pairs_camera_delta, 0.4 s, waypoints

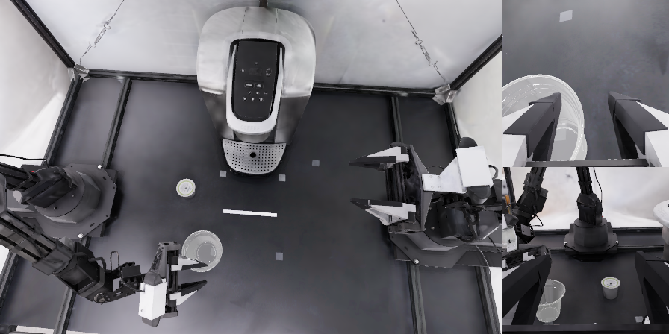R 179 26 492, -99 -10 -6, 8 -93 36, 61. L -114 244 664, 87 6 49, -4 100 -5, 34. Camera 786, 0 -36 -93

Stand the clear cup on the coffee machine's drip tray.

R: position x=+0 y=+0 z=+0 | L: position x=+1 y=-2 z=+5 rotation rx=+0.3 ry=-0.5 rz=-0.4 grip=-1
